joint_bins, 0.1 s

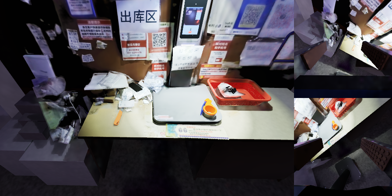R joints 99 -37 -144 -54 -144 -80, 249 -508 540, 57 -1 -82, -52 -78 -36, 75. L joints -92 -63 -141 98 -129 143, 322 525 529, 77 -2 -64, 30 -87 39, 75. Torso joints 149. Base. Head 0 39. Camera 18 1 775, 78 -1 -63, -1 -100 0

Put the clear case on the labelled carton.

128 128 128 128 128 128 254 128 128 128 128 128 128 255 128 132 128 128 128 128
